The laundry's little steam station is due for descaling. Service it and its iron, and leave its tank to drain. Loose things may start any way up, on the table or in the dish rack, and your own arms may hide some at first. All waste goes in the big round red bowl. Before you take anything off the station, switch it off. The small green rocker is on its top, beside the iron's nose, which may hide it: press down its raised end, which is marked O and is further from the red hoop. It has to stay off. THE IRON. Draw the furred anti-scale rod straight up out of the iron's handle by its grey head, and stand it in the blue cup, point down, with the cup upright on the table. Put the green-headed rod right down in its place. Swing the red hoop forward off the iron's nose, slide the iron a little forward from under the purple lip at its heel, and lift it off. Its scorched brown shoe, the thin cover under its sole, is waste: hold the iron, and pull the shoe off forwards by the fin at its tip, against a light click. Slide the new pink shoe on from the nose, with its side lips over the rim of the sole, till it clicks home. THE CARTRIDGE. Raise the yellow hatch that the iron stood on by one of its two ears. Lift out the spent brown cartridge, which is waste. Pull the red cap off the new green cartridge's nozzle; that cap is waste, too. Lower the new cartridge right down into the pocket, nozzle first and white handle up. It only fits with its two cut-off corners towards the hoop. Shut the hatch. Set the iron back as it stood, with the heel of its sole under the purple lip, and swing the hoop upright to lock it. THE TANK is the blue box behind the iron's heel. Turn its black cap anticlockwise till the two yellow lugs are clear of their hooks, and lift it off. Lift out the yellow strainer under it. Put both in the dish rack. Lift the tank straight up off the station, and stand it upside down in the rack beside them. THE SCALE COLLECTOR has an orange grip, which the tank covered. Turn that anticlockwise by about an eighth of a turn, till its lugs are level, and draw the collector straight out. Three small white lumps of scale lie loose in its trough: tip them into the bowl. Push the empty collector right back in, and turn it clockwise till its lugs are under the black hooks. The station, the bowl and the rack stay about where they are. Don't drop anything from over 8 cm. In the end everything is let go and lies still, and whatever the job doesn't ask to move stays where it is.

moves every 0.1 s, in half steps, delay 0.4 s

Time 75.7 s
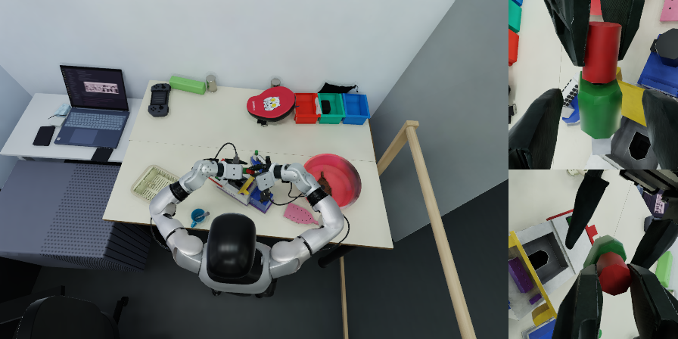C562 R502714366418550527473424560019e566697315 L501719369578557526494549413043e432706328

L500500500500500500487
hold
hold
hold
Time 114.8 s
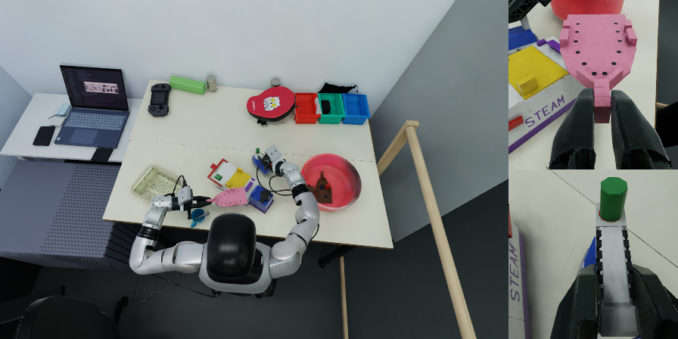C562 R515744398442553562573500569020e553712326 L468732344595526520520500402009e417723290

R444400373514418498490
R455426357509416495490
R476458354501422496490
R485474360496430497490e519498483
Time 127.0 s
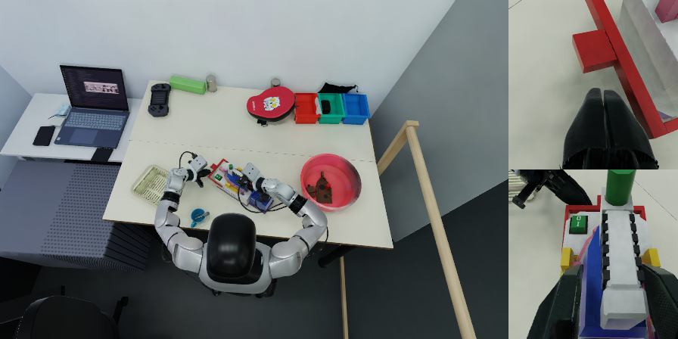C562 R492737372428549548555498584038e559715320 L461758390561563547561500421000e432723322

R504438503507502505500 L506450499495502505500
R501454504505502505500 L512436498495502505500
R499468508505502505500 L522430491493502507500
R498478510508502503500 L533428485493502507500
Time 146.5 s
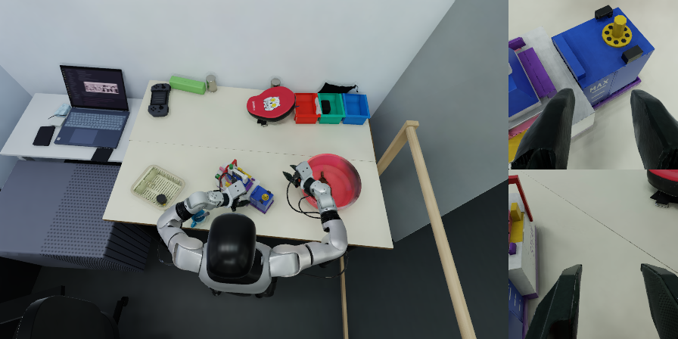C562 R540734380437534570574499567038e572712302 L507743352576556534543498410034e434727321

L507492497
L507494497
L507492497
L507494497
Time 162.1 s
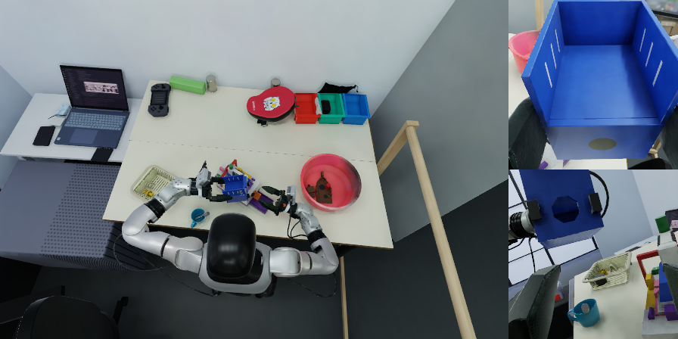C562 R513727349408478532524534591058e568726291 L488712346599513500502489401060e417700309

R506568513513524411500 L365550567542514586490
R510568514513526409500 L353552569538512589490
R512570512510526413500 L341544569530510590490
R517572509508526416500 L331538565523508591490
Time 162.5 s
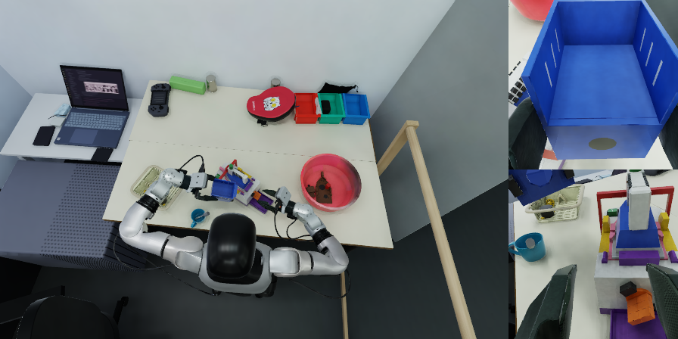C562 R512737351414523545548507588046e573718290 L474720350583556499486520403060e417697308

R517558505507520434500 L327528563516504590490
R524552500503516448500 L322522556509498591490
R523534498499512469500 L337532544500492583490
R514516498498506486500 L356540537493488576490
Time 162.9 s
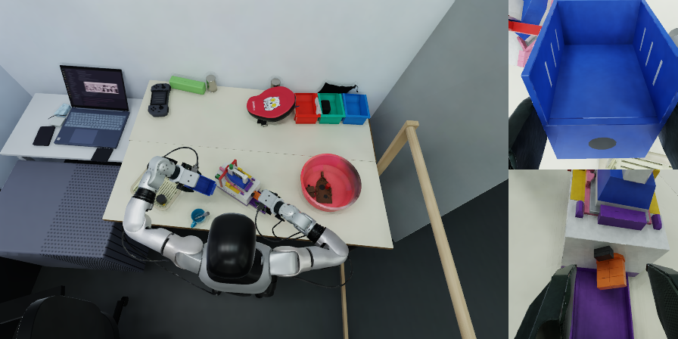C562 R511746355441555559554472580046e572716297 L451727361546588509462529412060e419696313

R512508500499504494500 L398548526495488552490
R508504501 L435554515498492534490
R506502503 L461566504499492516490
R504502503 L481572503501494508490
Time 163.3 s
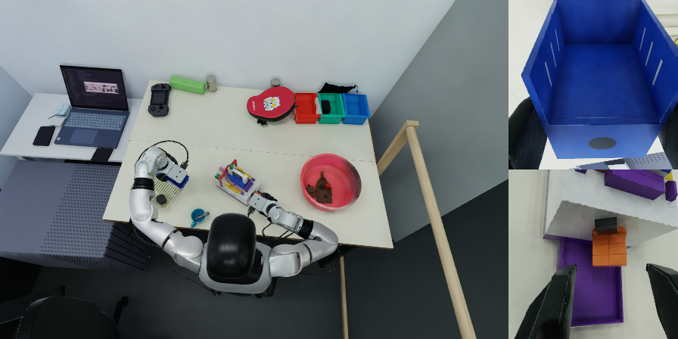C562 R513753355462567564550456575046e567720306 L425731372498599515448512415060e424694320

R504502503 L489570504501494504490
L489564504503496505490
L487560494497496506490
L488538500501496504490
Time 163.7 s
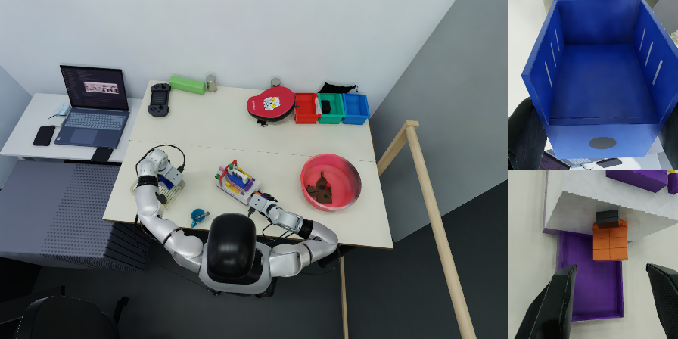C562 R514754355464567564550456574046e567720306 L415744374480597513450501413060e426698324

L491516505e505496505
L489506502
L490504500
L490502500
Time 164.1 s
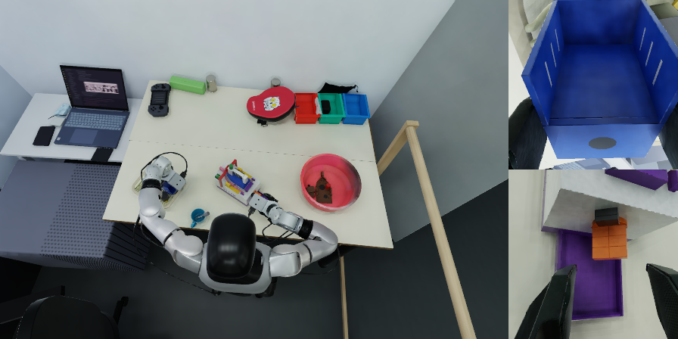C562 R514754355464567564550456574046e567720306 L415753374480597513450501413060e426702324

L490502500
L490502500
L490502498
L494502499
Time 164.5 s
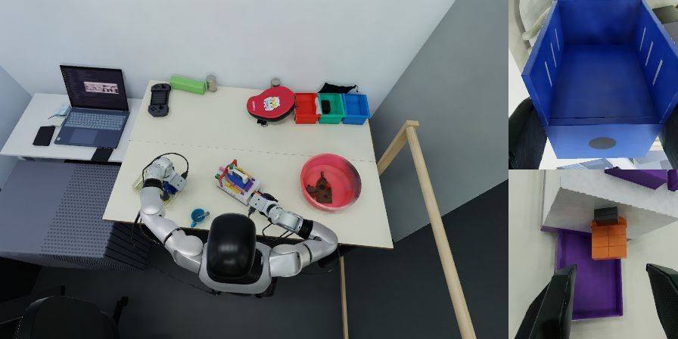C562 R514754355464568564550456574046e567720306 L415754375479597513449501414060e427701324

L496502497
L496502497
hold
hold
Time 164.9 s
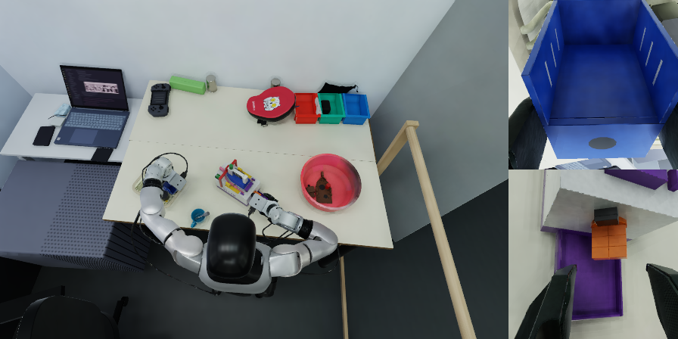C562 R514754355464567564550456574046e567720306 L414754375479597514450501413060e427701325

R497508508 L498502498500500500514
R493516517 L498500498500500500514
R488526524502502498500 L500498500500500500511
R487530528 L501494504
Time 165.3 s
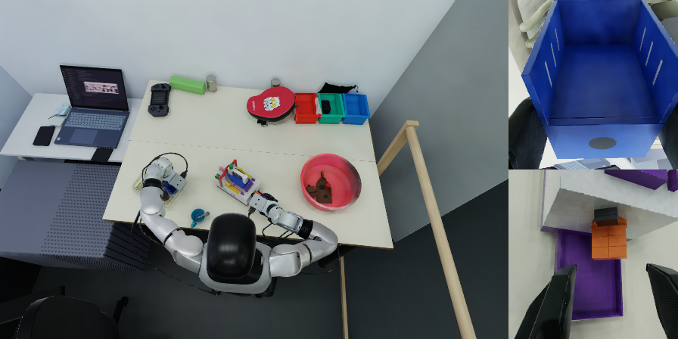C562 R514754355464567564550456574046e567720306 L414754375478597514451501413060e427701325

R487530528505502497500 L508476503
R493526527505502497500 L514460500
R493518515502500498470 L517436497
R497508506500500498470 L521424495
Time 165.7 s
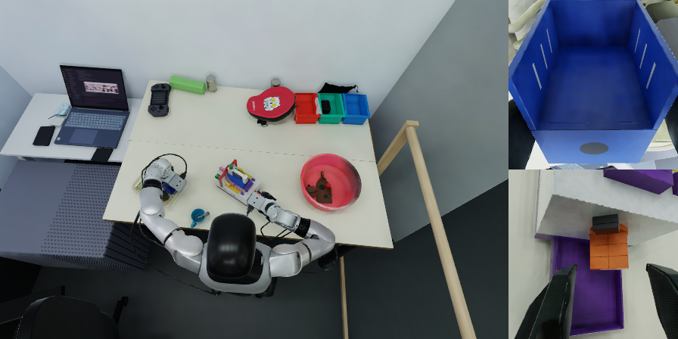C562 R512756358464567565551455574046e565722308 L413755374478597513451500413073e427701324

R498500502500500500482 L517428497
R498500500500500500487 L512440500
R498500500500500500487 L506464501
R498500500500500500487 L506482501
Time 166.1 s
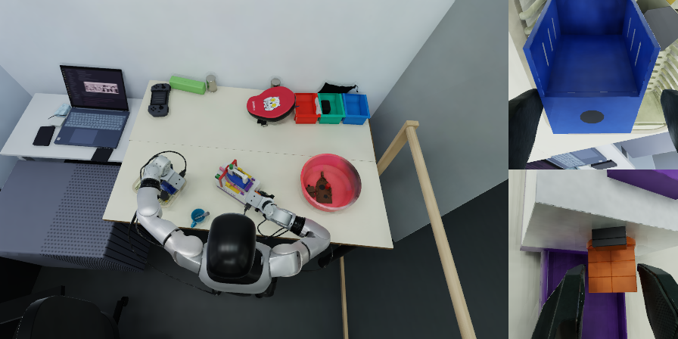C562 R511761362466566567551453572029e562724310 L414746373477596513452500413073e425698323

L504494501
L504496503
L503496505
L503496505
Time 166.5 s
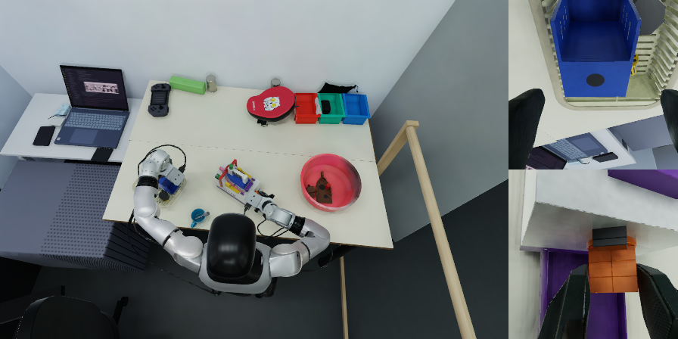C562 R511761362467566567551453572029e562724310 L416739373477596513451500413073e425695322

L504496503
L504498503
hold
hold
hold
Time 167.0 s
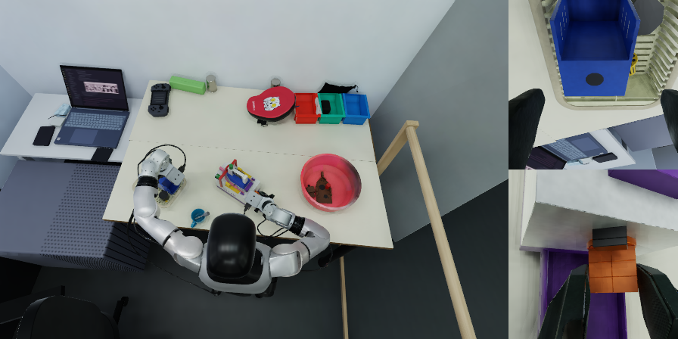C562 R511761362467566567551453572029e562724310 L416739373478597513451501413073e425695322

R500500500507498495490
R500498500516500490490
R500498500532500479490
R502498500541500472490
R502498500548500467490
R502498500548500465490
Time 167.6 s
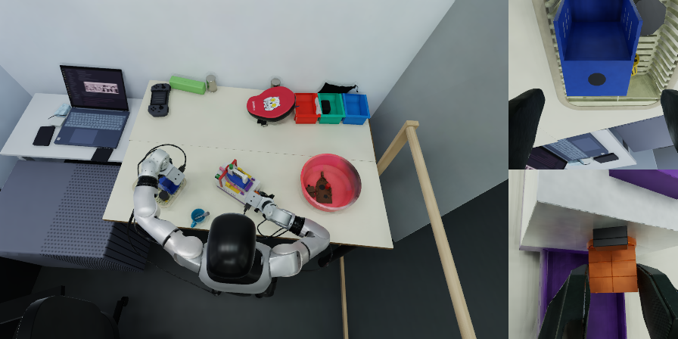C562 R511761362468565569549449570029e562725310 L416738373478597514451501413073e425694322

R500496500546500467490
R504498499544500469490
R502498498535498475490
R500498498528498478490
